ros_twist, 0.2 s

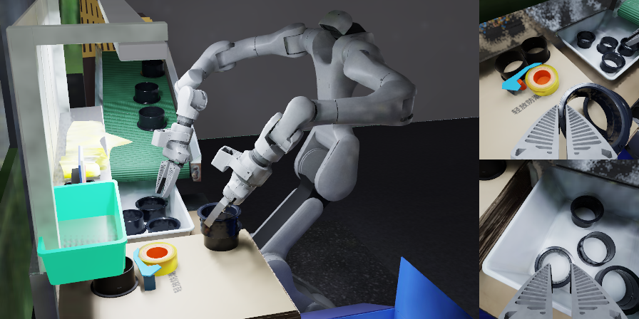R 600 -66 181, 38 15 -91, 33 -95 -2, 34. L 559 375 268, 44 -38 -82, -66 -75 0, 11. Camera 944 1695 945, -31 -89 -34, -94 33 0

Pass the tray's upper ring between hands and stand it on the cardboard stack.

right_twist: {linear: {x: 0.031, y: -0.052, z: -0.112}, angular: {x: -0.02, y: 0.02, z: -0.34}}
right_gripper: {position: 0.036}
left_twist: {linear: {x: -0.016, y: 0.136, z: 0.020}, angular: {x: 0.03, y: -0.03, z: 0.20}}
left_gripper: {position: 0.000}
